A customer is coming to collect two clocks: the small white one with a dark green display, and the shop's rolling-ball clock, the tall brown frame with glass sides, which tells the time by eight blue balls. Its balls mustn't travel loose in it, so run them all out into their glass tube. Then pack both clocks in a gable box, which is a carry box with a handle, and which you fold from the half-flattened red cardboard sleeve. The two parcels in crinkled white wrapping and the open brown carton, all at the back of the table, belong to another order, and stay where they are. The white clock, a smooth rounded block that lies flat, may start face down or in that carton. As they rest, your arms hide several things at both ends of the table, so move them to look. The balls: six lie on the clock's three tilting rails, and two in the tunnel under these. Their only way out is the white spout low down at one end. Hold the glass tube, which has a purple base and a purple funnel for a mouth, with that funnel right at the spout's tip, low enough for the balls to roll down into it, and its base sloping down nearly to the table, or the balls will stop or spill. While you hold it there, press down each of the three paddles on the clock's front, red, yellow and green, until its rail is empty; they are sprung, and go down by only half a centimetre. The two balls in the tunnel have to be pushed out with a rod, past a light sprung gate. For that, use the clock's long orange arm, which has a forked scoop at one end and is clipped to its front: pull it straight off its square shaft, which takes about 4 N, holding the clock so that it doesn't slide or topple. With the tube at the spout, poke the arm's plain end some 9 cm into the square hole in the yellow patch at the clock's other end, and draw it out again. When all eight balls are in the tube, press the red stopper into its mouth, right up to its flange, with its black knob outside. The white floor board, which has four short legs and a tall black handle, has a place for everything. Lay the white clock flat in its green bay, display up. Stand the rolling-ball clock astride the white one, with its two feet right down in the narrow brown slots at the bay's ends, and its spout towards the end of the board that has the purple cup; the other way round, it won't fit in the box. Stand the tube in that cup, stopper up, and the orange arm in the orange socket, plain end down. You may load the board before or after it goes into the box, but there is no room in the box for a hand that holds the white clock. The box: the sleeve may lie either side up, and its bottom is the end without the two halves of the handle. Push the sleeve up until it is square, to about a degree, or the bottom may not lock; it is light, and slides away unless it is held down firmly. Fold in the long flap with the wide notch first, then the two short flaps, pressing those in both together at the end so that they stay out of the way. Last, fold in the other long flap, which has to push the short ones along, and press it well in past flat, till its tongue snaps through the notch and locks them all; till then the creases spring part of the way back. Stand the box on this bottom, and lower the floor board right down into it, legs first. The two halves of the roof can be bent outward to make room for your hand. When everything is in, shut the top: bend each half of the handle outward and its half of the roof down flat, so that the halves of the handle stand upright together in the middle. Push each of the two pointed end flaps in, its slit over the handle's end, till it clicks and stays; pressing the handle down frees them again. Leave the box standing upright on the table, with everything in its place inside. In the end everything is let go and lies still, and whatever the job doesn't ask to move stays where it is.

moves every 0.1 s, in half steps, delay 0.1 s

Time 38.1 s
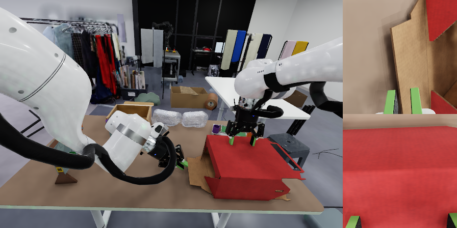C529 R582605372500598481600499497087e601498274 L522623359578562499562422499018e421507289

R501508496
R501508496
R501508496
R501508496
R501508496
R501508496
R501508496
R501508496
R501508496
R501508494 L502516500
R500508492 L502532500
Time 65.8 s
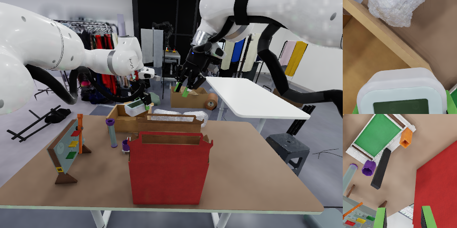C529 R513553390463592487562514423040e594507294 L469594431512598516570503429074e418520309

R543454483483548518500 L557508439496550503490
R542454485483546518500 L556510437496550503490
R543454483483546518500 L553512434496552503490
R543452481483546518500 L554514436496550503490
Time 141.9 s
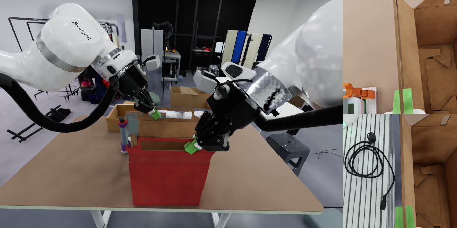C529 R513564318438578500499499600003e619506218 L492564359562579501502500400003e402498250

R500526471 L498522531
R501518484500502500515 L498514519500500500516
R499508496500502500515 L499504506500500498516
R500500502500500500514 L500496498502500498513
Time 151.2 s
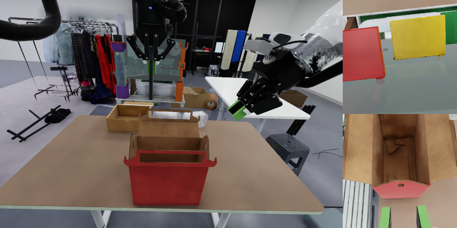C529 R545548339438579500499499600030e621503224 L488528360498600499600502502011e418503279

L539496424
L541496422
L539496422
L537496423
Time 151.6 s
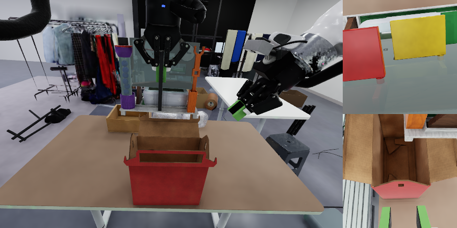C529 R545548339438579500499499600030e621503224 L496528344498600499600502502011e416501270

L533502434
L531510442
L519524465
L510534480
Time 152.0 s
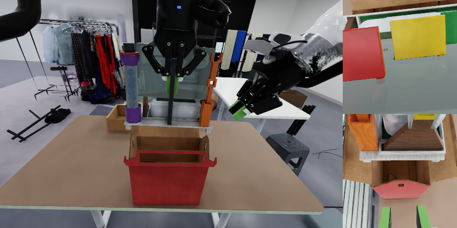C529 R545548339438579500499499600030e621503224 L503531331498600499600502502011e415499264

L503538493
L502538498
L500522500
L500510500
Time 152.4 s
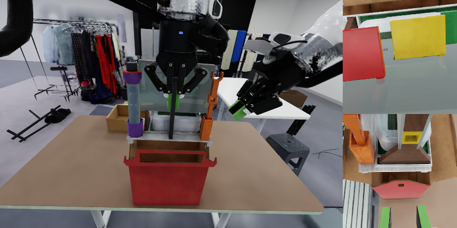C529 R545548339438579500499499600030e621503224 L504540329498600499600502502011e413499260

L500494500
L502492500
L502492500
L502492500
L502492502
L502492502
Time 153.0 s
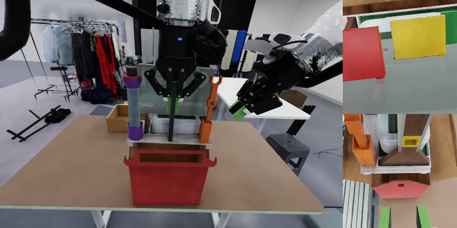C529 R545548339438579500499499600030e621503224 L504541329498600500600502502011e412499259

L500492500
L500494500
L500494500
L500494500
L500494500
L500494500
L498494500
hold
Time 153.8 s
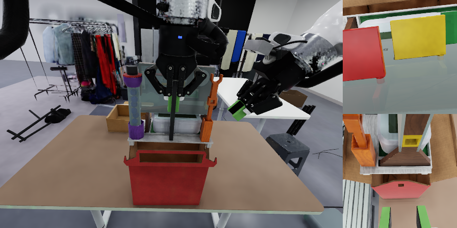C529 R545548339438579500499499600030e621503224 L504540329499600500600501502011e412499259

hold
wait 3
L500512500504500499490
L500526500508500500490
L500540500508500500490
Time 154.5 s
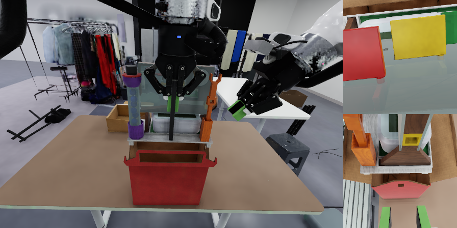C529 R545548339438579500499499600030e621503224 L504541329500600501600500502011e411499258

L500546500508500500490
L501550504
L501556504
L500564502
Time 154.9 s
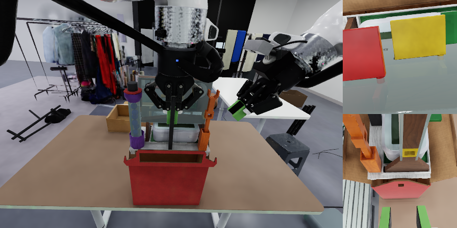C529 R545548339438579500499499600030e621503224 L503550329499600505600501502011e409498254

L502568502
L500576500
L500582500500500498490
L500586502
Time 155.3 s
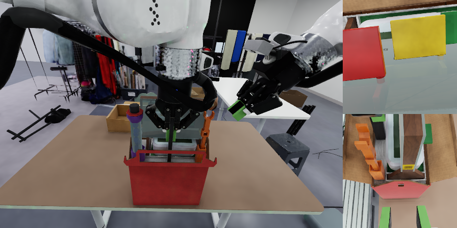C529 R545548339438579500499499600030e621503224 L504565329499600505600501502011e409498253

L500588502498500498490
L500588500
L502588500
L502586502
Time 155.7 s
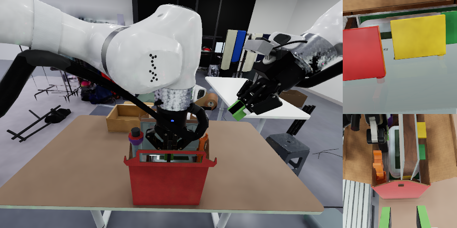C529 R545548339438579500499499600030e621503224 L503583330500600503600500502011e409498254

L502584500
L500572502
L502558500
L500534502
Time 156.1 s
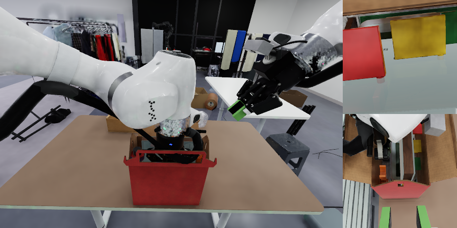C529 R545548339438579500499499600030e621503224 L503599330500600503600500502011e411499257

L500524500
L500516500
L500516500
L502514500
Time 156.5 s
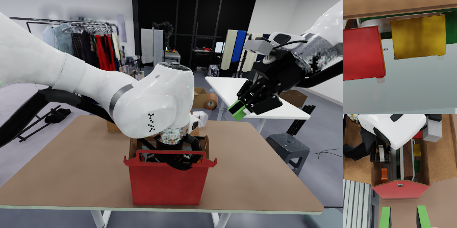C529 R545548339438579500499499600030e621503224 L503604330500600503600500502011e412499259

L500510500
L500508498
L500508498
L500506498500500502514
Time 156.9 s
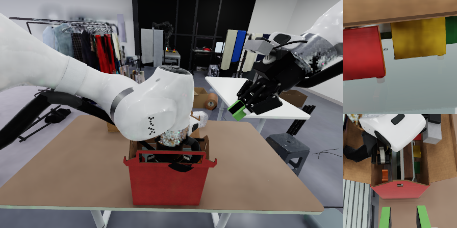C529 R545548339438579500499499600030e621503224 L504605330500600504600500502011e413499259

L499506496500500502514
L499504496500500502513
L497510495
L495510495
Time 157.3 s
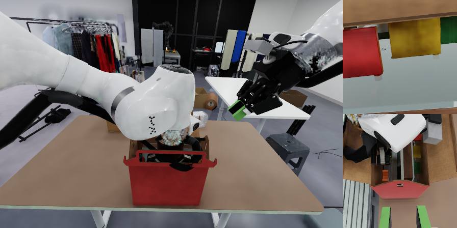C529 R545548339438579500499499600030e621503224 L504605330500600504600500502025e413499260

L495510495
L495510495
L495510495
L495510495
L497508496
L499506496
